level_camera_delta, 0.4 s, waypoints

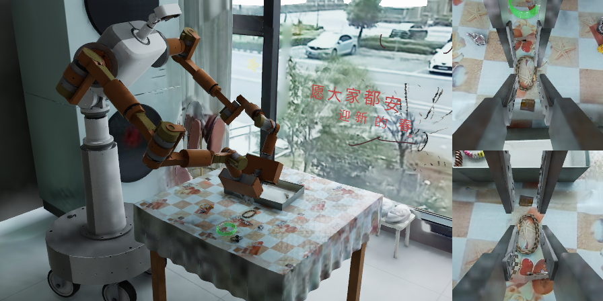R 90 814 1662, 31 85 43, 81 0 -59, 20. L 108 805 1693, -32 85 -43, -80 0 59, 18. Camera 881, 0 34 94, 100 0 0

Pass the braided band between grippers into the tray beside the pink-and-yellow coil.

R498514497500502500537 L505495506500500500538
